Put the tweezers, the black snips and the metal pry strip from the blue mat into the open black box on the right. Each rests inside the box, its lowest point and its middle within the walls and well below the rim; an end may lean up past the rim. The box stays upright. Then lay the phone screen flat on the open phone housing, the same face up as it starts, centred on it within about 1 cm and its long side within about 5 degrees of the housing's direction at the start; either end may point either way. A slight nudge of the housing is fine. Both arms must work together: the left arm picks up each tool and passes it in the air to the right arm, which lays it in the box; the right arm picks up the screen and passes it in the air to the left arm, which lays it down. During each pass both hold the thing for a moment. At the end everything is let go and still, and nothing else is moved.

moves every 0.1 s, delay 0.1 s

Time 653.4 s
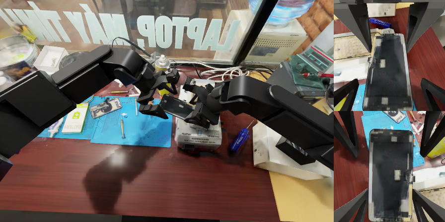C560 R518606308444580518531500595066e615576265 L505603312564574479469500405095e411567285

hold
L500503502
L500506503
L500504502
L499502504
L498501504500499500460
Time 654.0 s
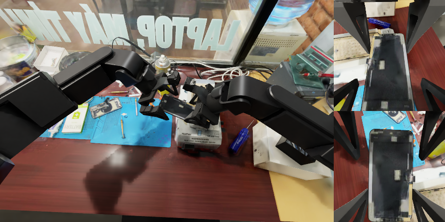C560 R518606308443580518531500595066e615576265 L505604312564574479468500405095e411568285

L498500504500499500460
L498500504500499500460
R501501502 L498500503500499500460
R501501502 L499500503500499500460
R501501502 L499500502500500500460
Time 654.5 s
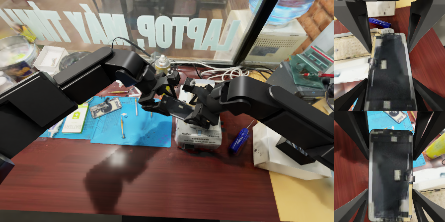C560 R518606308443581518530500595066e615576265 L505604312564574479468500405066e411568285

L499500502
L499500502
L499500502
L498500502
L499500502
hold
R500501501500501500520
R500501500500501500520
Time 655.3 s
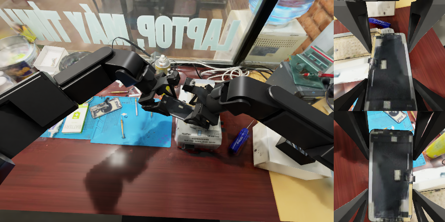C560 R518606308444581518530500595066e615576265 L505604312564574478468500405066e412568285

R500501499500500500518
hold
hold
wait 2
R512496495
R525492491
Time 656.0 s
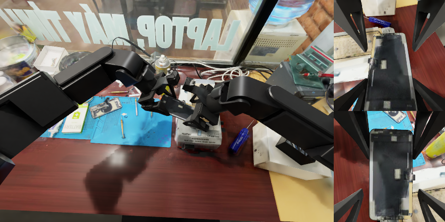C560 R518606308444581518531500595084e616575264 L505605312564574478469499405066e411568285

R535488488 L487504504
R535490484 L474509507500499500490
R527492475 L464514513499493500490
R524493470 L461518513498489500490
R517495464 L462520509498489500490
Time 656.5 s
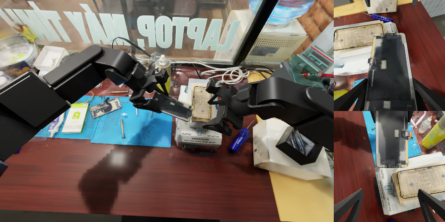C560 R532602302444581519531499595084e628567256 L497606316566573482471502404066e407568282

R512497461 L464518508499490499490
R506498462 L463516509499490499490
R506499464 L463516509499490499490
R503498478 L462517509499490499490
R501499489 L463517509498489499490
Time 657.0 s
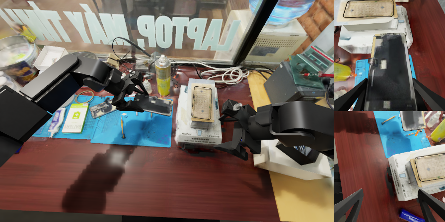C560 R537601287444581518531500595084e635562245 L480612321570571493486503401066e399570271

R499499497 L463518509498489500490e485496484
R500499498 L462517509499490499490e485494486
R500499498 L460517508499490500490
R500499498e499504495 L462518507498490500490
R500500497e499504495 L463519507498490499490
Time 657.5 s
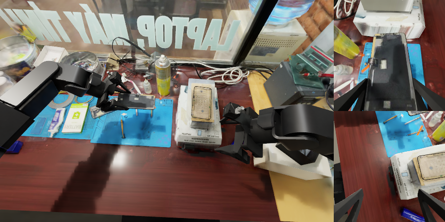C560 R538601286444581518531500595084e636561244 L464618326573569505502504400066e393569264

R499500498 L462517508498489499490
L460517508498489499490
L460518508498490500490
L460518508498489499490
L461518508499489499490
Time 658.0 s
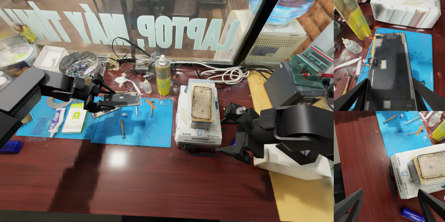C560 R538601285444581518531500595084e636562243 L448624331573566515517504402066e390568260

L460518507498489500490e492492497
L460518507498489500490e494491500
L459520505498490501490
L461518509499490500490
L464521509499491500490
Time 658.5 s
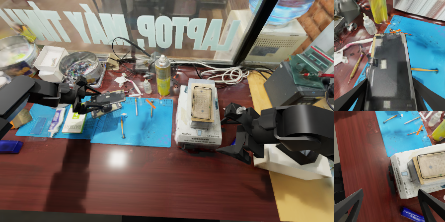C560 R538600286444581519531500595084e636562243 L431631336572563528534503406066e388566259

L468524508498491500490
L480519503498493501490
L493520502498495500490
L500521500499497499490
L499527498498498500490
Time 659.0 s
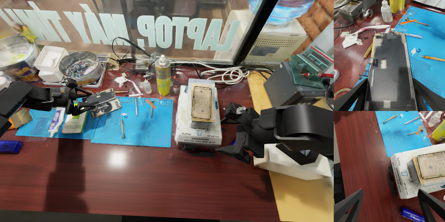C560 R538600286444581519531500595084e636562243 L420639339569563537545503411066e389565262

L498520499499498500490
L498516500
L500512501
L502511501
L502510501
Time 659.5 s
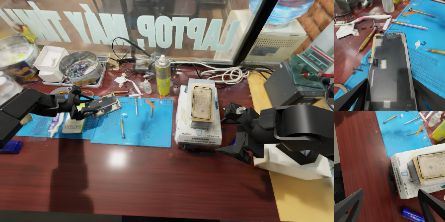C560 R538600286444581519531500595084e636562243 L419647339568563538548502412066e392568265

L501510500
L500511500
L501509500
L501505501
L501502501
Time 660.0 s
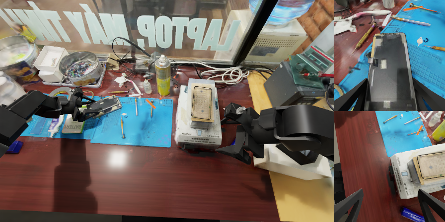C560 R538600286444581519531500595084e636562243 L419650338568563538548502412066e394568267

L501502501
L501501501
L501502501
hold
hold
